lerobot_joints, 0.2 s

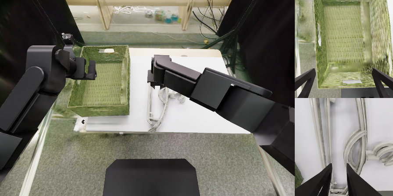R joints -46 5 69 -64 -56 -56 76, 587 -28 83, 2 1 -100, -6 -100 -1, 25. L joints 20 -35 -24 110 29 31 -89, 545 273 231, 44 0 -90, 0 -100 0, 99. Torso joints 80. Base. Camera 216 26 620, 50 -1 -87, -1 -100 0
{"right_j1.pos": -46.3, "right_j2.pos": 5.1, "right_j3.pos": 68.9, "right_j4.pos": -63.8, "right_j5.pos": -55.7, "right_j6.pos": -55.7, "right_j7.pos": 75.7, "right_grip.pos": 25, "left_j1.pos": 20.3, "left_j2.pos": -34.8, "left_j3.pos": -24.3, "left_j4.pos": 110.2, "left_j5.pos": 29.1, "left_j6.pos": 30.9, "left_j7.pos": -88.6, "left_grip.pos": 99, "t1.pos": 80.0, "forward.pos": 0.0, "left.pos": 0.0, "turn_left.pos": 0.0}

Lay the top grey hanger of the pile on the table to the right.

{"right_j1.pos": -45.4, "right_j2.pos": 5.1, "right_j3.pos": 68.9, "right_j4.pos": -62.4, "right_j5.pos": -55.7, "right_j6.pos": -53.8, "right_j7.pos": 73.6, "right_grip.pos": 25, "left_j1.pos": 20.3, "left_j2.pos": -34.8, "left_j3.pos": -24.3, "left_j4.pos": 110.2, "left_j5.pos": 29.1, "left_j6.pos": 30.9, "left_j7.pos": -88.6, "left_grip.pos": 99, "t1.pos": 80.0, "forward.pos": 0.0, "left.pos": 0.0, "turn_left.pos": 0.0}
